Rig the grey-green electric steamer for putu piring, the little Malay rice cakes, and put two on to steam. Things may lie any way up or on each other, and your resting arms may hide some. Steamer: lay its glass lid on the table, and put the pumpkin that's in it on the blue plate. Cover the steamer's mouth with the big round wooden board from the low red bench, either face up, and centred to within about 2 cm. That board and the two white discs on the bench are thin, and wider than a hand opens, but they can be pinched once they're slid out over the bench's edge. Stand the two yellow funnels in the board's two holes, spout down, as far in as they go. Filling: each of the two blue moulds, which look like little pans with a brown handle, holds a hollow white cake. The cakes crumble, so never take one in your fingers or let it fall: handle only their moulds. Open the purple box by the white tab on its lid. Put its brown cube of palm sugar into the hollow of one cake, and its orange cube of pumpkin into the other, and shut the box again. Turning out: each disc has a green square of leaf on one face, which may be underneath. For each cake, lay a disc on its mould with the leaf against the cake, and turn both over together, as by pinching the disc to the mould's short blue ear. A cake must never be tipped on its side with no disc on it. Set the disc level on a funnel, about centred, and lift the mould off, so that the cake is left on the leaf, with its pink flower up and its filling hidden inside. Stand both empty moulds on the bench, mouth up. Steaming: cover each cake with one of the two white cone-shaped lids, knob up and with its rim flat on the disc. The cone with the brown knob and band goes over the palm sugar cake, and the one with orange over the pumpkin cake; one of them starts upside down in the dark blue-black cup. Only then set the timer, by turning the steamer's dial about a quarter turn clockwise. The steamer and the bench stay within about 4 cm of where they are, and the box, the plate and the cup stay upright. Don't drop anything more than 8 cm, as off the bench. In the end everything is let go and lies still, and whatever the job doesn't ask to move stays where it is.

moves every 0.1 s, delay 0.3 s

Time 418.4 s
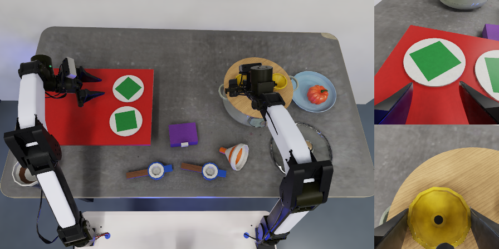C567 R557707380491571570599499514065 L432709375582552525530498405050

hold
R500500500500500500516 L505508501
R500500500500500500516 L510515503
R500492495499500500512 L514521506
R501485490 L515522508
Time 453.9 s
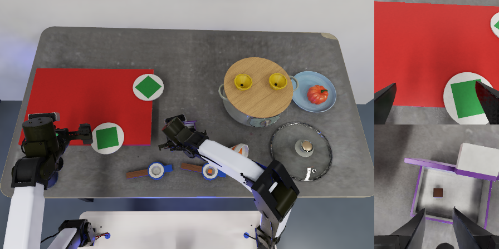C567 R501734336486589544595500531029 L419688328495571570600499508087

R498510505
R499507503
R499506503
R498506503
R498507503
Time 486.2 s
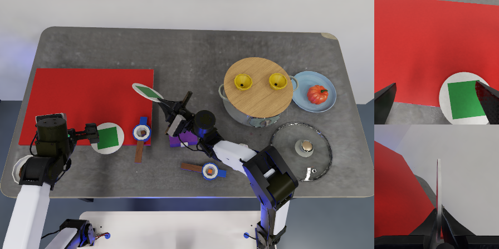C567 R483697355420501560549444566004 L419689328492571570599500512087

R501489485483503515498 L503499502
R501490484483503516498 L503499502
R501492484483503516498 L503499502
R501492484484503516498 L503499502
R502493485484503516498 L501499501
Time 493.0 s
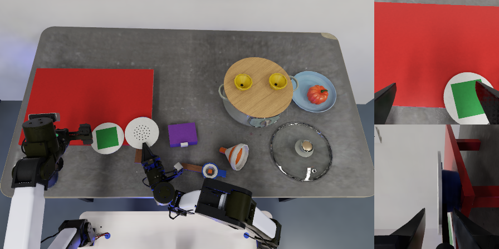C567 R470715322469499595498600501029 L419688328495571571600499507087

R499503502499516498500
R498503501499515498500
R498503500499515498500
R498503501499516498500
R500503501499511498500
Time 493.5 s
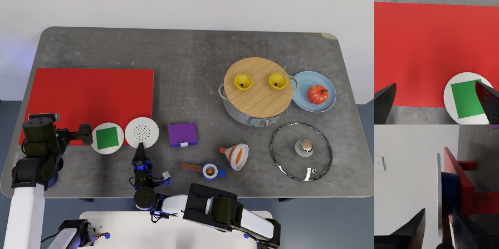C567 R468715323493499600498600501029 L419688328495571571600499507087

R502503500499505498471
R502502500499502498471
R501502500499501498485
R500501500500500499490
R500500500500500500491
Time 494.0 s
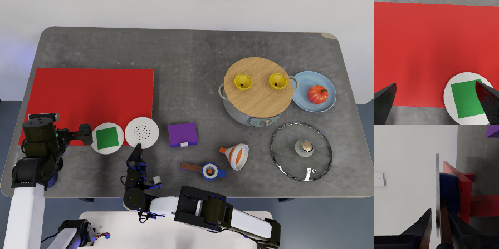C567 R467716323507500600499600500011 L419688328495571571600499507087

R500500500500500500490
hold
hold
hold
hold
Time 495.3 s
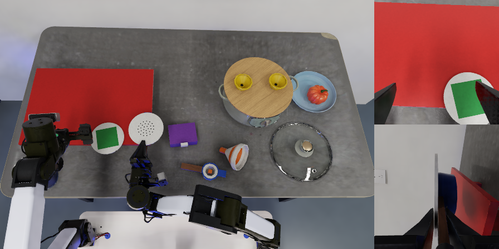C567 R474705324503501600515599499011 L419688328495571571600499507087

R527488511501493479490
R527488511502493479490
R527487511503492479490
R527488511503492479490
R527487510504493480491
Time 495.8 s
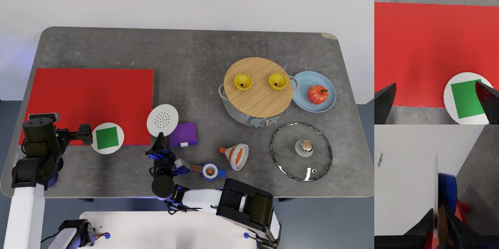C567 R489702330494501600548588502011 L419688328495571571600499507087

R527487510504493480490
R528487510504493480490
R528486511505493480490
R527487510506493479490
R527486510507493479490
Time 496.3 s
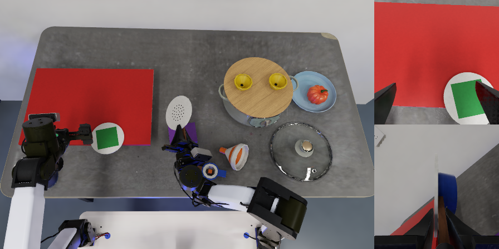C567 R504699335483502599574567511011 L419688328495571571600499507087

R527485510507493480490
R527484510507492481490
R527484510508492481490
R526484509509492480490
R526483509510492480490
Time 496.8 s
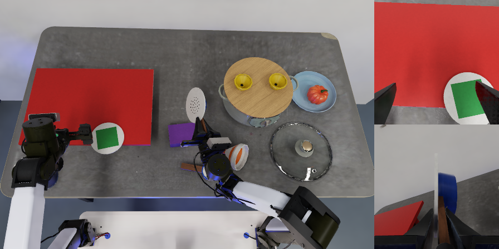C567 R519695341474503597590538523011 L419688328495571571600499507087

R526482509510492481490
R527482509511492481490
R527482509512492481490
R526480509513492481490
R526478509513492481490
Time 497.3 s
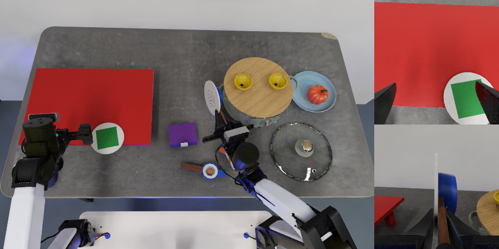C567 R534692346465505593594505535011 L419688328495571571600499507087

R526476509514492481490
R526478509515492481490
R526480509516492481491
R526481508516492481490
R526480508518492481490
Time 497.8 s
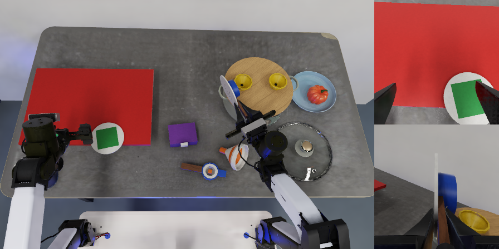C567 R549689352456505590586473544011 L419688328495571571600499507087

R526481508518492480491
R527484509518492480490
R527487509518492480491
R526489508519492481490
R526491507519493481491
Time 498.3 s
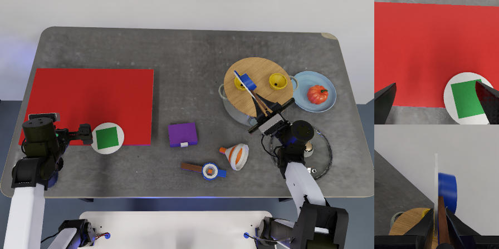C567 R564687357447504585569443545011 L419688328495571571600499507087

R526493508519493481490
R527495508519493481491
R527499508518493481491
R527501508518493481490
R527503508518494481490
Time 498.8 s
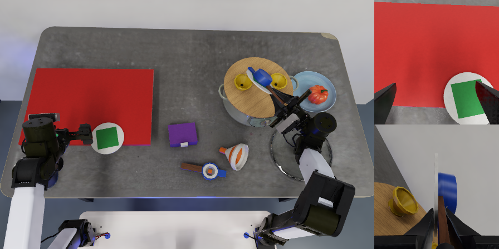C567 R578688363439500579545418536011 L419688328495571571600499507088

R526504508517494482490
R516501505512496487490
R513501504511497489490
R514501505511496489490
R517503505510497490491
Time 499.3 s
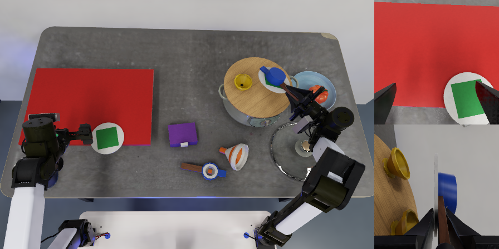C567 R590691367432500573521404520011 L419688328495571571600499507088

R512501503508498492491
R509500503507499493490
R508499503506499494490
R509500503506499495490
R508500503505499495491
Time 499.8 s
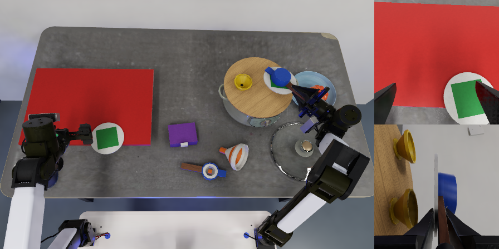C567 R596694369428501569508401509011 L419688328495571571600499507088

R507500503505500496491
R508499503505500496491
R507500502504500497491
R504498501
R502497501
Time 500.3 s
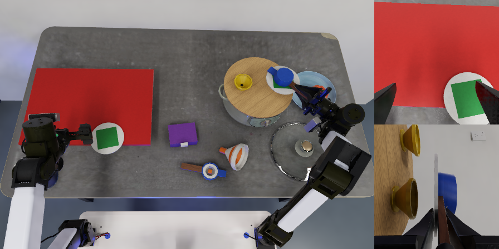C567 R599695370426501567501400502011 L419688328495571571600499507088

R501497502
R501497502
R501497502
R501498501
R501498501
R501499501
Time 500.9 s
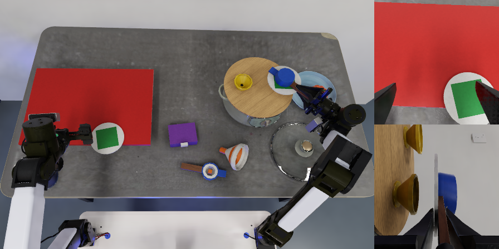C567 R600695370426501567499400501011 L419688328495571571600499507088

hold
hold
hold
hold
R498504504
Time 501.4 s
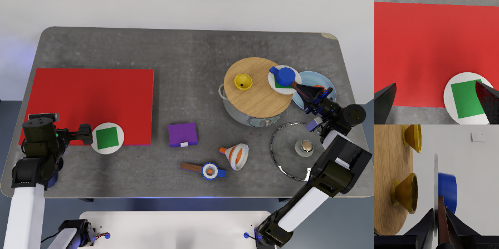C567 R600695370426500567500400500011 L419688328495571571600499507088

R495509507
R493515510
R493518510
R496516507
R498513503
R499506500501500499518
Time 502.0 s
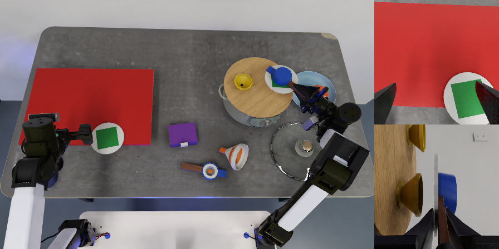C567 R598699374426500568500400501011 L419688328495571571600499507088

R499502500501499498518
R499501499501499499513
R498502498
R498503498
R498505498
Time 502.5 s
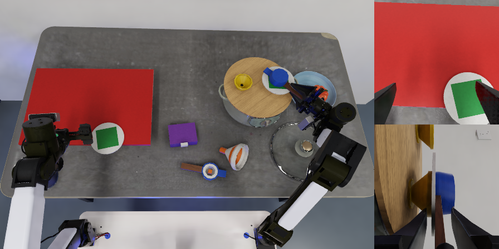C567 R598702375427500568499400499027 L419688328495571571600499507088

R498504498
R501503495
R505501492
R508500490
R508499490
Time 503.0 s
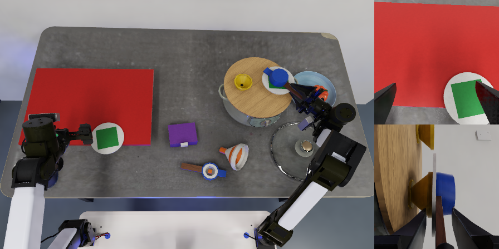C567 R598702374426500568499400500027 L419688328495571571600499507088

R506499491
R503500494
R503500495
R504500494
R506500493
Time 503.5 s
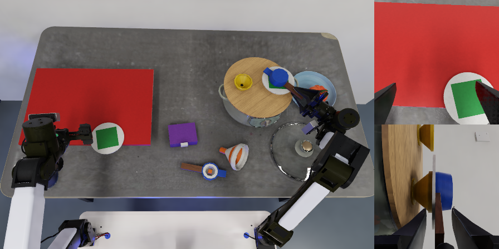C567 R601702371426500568499400500027 L419688328495571571600499507088

R506500493
R503500496499500500473
R501500498499500500473
R500500499500500499487
R500499499501500499494
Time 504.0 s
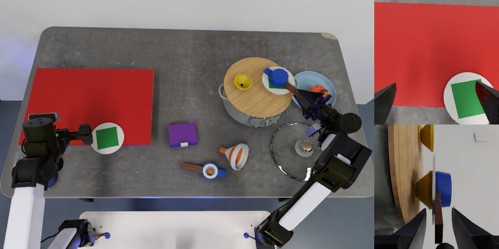C567 R603702368426500568500400500014 L419688328495571571600499507088

R500499499500500499494
R500500499500500500494
hold
hold
hold
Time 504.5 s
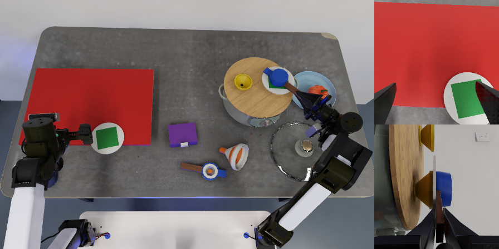C567 R603702368426501568500400501007 L419688328495571571600499507088

hold
R500491500 L510500498499505500462
R500482500 L519501497498510501462
R498475501499500501494 L530501494497515502476
R496473501498500502494 L534501493497518502495
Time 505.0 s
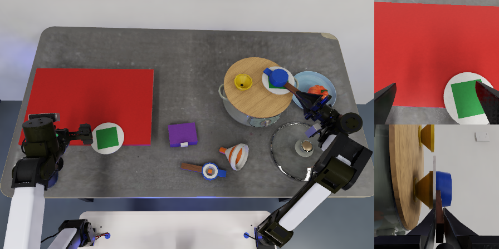C567 R603702368426501568500400501007 L419688328496571570600499506074

R485479502493499507494 L536504492497520502500
R475484503488498511494 L536506492497520502500
R470487504484498514494 L536508493497520503500
R470487505483499515494 L535510493497520503500
R470489505483500515494 L535513492497521502500
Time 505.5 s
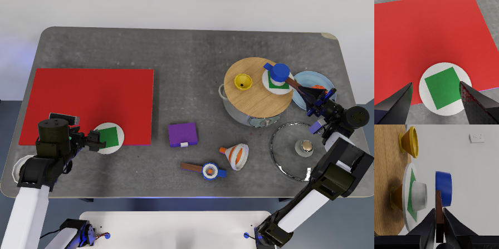C567 R597691368424501565506401509007 L435690326514574566597502478051

R470490504483499515494 L535514492497521502500
R469492504483499515494 L534515493497521502500
R469493504482499515494 L533515494498520502500
R468495504482499514494 L533517494498520501500
R468496504483499514494 L533518494499520501500
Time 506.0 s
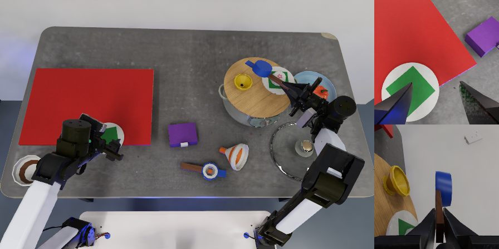C567 R581687368421501561526411536007 L452696322531578554585503447051

R468498504483499514494 L533519494499520501500
R468497503483499513494 L532518494500520500500
R467496503483499513494 L532518494500520500500
R467496503483498513494 L533518494500520499500
R467497504482498513494 L533518493500520499500
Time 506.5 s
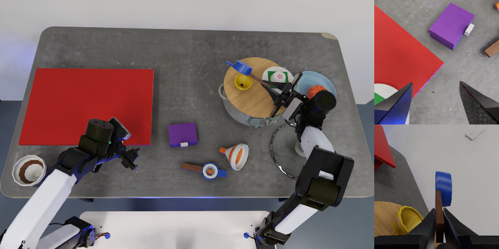C567 R565687369418501557541433562007 L467705320544581540565503424051

R468496504482499512494 L533518493500520499500
R467496503483499512494 L533518493500521499500
R467495503483499512494 L533518493499521498500
R467495503483498512494 L533517493500520498500
R468495504483498512494 L533516493500520497500
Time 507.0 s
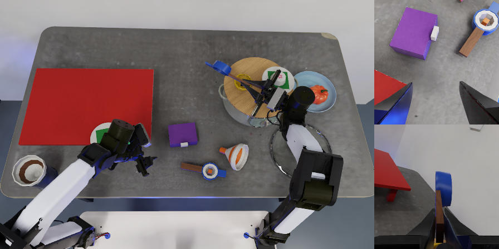C567 R548687369415502552548464580007 L481715317554581523538501407051

R468494504483498512494 L533517492500520497500
R467494504483499511494 L533517492500520497500
R467494504483499511494 L533518492500520496500
R467495504483498511494 L533518492500519496500
R467495504483498511494 L530516492499518496500
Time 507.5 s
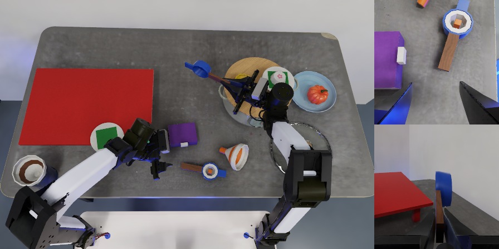C567 R532688370412502548548500588007 L496724314560580505508500400051

R467494504483498511494 L528514492499517496500
R467493504483499511494 L516509494499510498500
R467493504483499511494 L507504495499505499500
R467493504483498510494 L502500497
R467493503483498510494 L501501497
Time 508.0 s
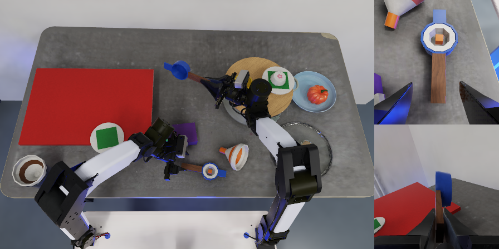C567 R515688370410502543541535584007 L509731312563577489484500401051

R468495503482498510494 L501501496
R469497503482498510494 L501501497
R471500504483498509494 L501501497
R471502504483499509494 L500501498
R472505503483499509494
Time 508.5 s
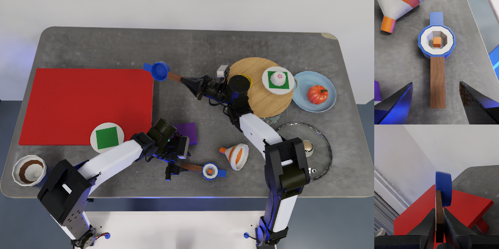C567 R499689371408502538530566569007 L509731312563577489482500402051

R473507503482498509494
R475510503483498510494
R477511503483498510494
R478514502484498509494
R478514502484498509494
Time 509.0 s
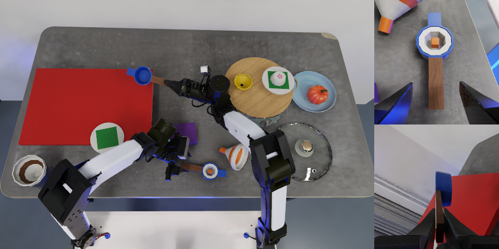C567 R486696371406504534519589542007 L509731311563577488482499402051

R478515502484498510494
R479514502485498509494
R487505502492499507494
R491502502495500506494
R492502503497500506494
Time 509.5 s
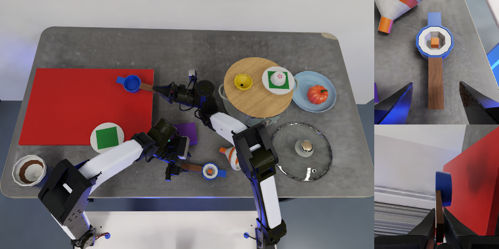C567 R475708371404504529507599510007 L509731311563577488482499402051

R491505502498500505494
R492504501499500504494
R495497501501500503494
R498495502503500503494
R498497502504500502494
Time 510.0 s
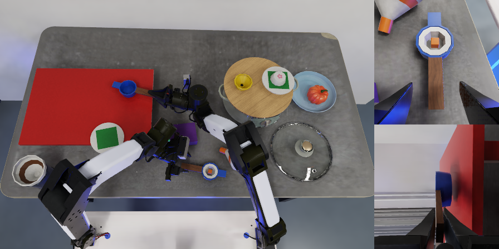C567 R472715371404503527502600497007 L509731311563577488482499402051

R499500501504501502494
R499500501504501502494
R499502501504500501494
R499502501504500501494
R499502501503501501519
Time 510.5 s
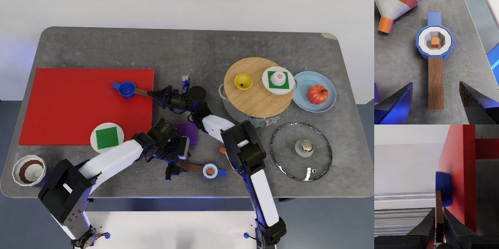C567 R471716372404501527500600497007 L509731311563577488482499402051

R499501500502501500519
R499500500502501500514
hold
hold
hold
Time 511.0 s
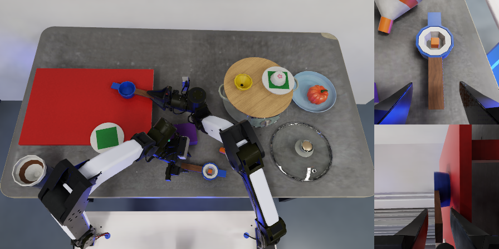C567 R471717372404500527500600498024 L509731311563577488482499402051

hold
hold
hold
hold
hold
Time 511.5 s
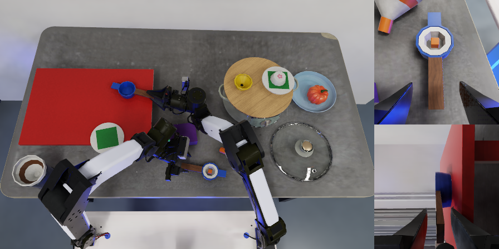C567 R471716372404500528500600499025 L509731311563577488482499402051

R506500499 L506507499
R511500497 L511515498
R515500496 L515518498
R515498496 L514515500
R512496496 L511511501
R509494497 L509509501
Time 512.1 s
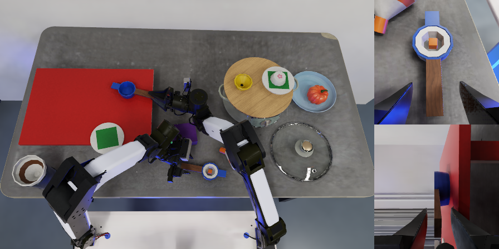C567 R474717371404500529500600499025 L512736310563577486480498402051

R506494498 L506506502
R506495498 L505506502
R507496497 L505506502
R508495497 L506506501
R508495498 L506506501501500500500
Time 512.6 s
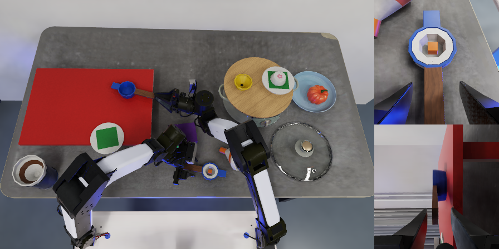C567 R478718370404501529500600499025 L516740309563576486481499402051

R508495498 L506506502
R505495498 L504504502
R503495499 L503500503502499500460
R501495499 L502499503501499500460
R501495499 L501499502501499500474
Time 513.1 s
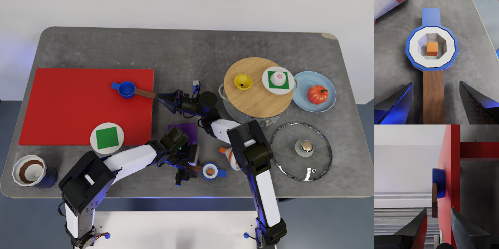C567 R481718369404500529500600499025 L518743309563577486480498402051

R501495500 L501499502501499500489
R501495500 L501499502501499500489
R501497500 L501499502501500500489
R500498500
hold
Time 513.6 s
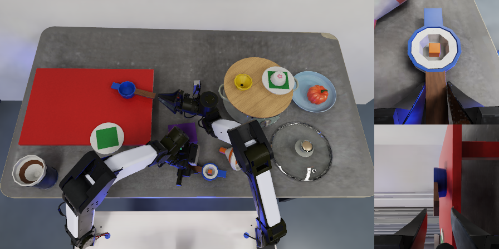C567 R481717369404500528500600500025 L518743309563577487480499402022

hold
hold
L493488499500499500490
L486477498500497500490
L481472501500490499490
L480474504499484498490
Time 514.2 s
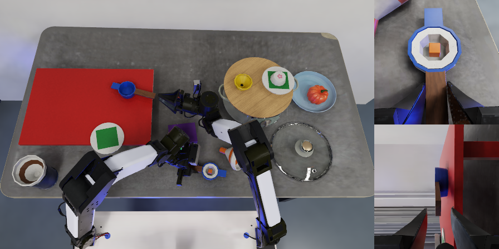C567 R481716369404500528500600500025 L517743309562577487481499402022

L479479506499480499490
L481479509499479499490
L482478510500478498490
L482478510500477498490
L482478509500477498490
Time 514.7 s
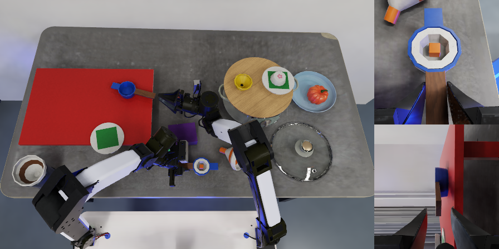C567 R481716369404500528500600500025 L507732310563578502505499400022

L482479510500477498490
L480479509500477499490
L480480509500477499490
L480480508500477499490
L480480508500477499490
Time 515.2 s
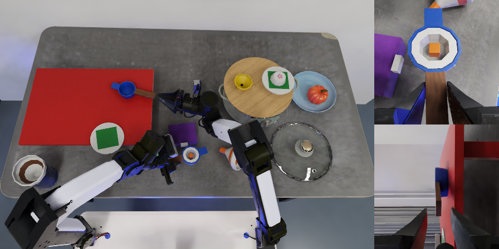C567 R481716369404500528500600500025 L498722314558577524539499408022

L479480508501477499490
L479479509501477499490
L479477510501477498490
L479476510501477498490
L478480510502476499490
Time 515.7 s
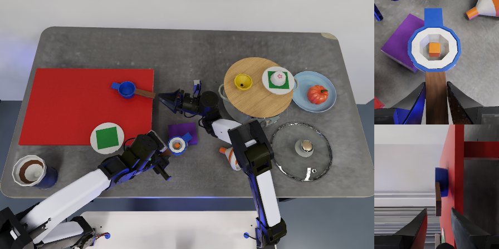C567 R481716369404500528500600500025 L488715316546578542569499427022

L478483510502476499490
L476490510502476499490
L475494510502476499490
L475501510502476499490
L475505510502476499490
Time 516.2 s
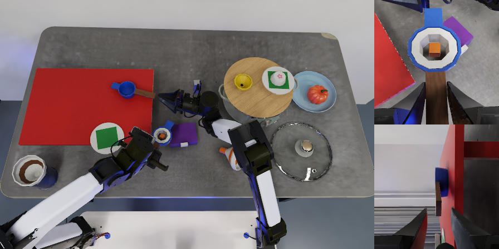C567 R481716369404500528500600500025 L478708320528578556590499456022

L482503508502484500490
L485505507502487500490
L487507507503488500490
L487507507503488500490
L489504508503490500490
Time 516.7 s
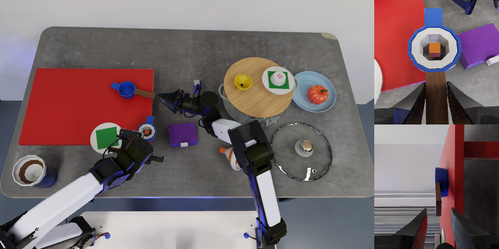C567 R481716369404500528500600500025 L470711322513578561598498482022

L492500507503493500490
L495500506503496500490
L496501505504497500490
L496503505504497500490
L496503505503497500490
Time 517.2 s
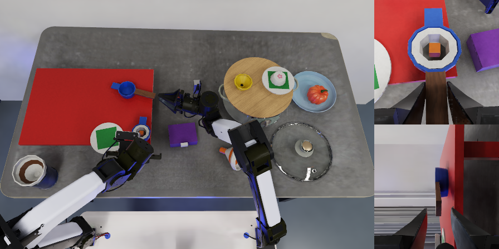C567 R481716369404500528500600500025 L467715323506579561600499492022

L497503505503497500490
L497500505503498501519
L497499503503498501519
L497498502502499501513
L497499502
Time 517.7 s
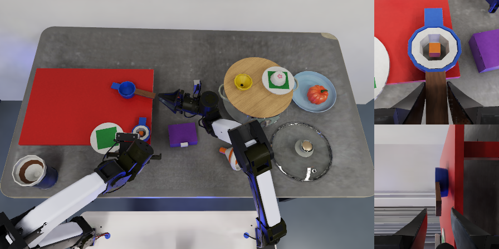C567 R481716369404500528500600500025 L467718323505578562600498494027

L497498501
L497498501
L497499501
L498499501
hold
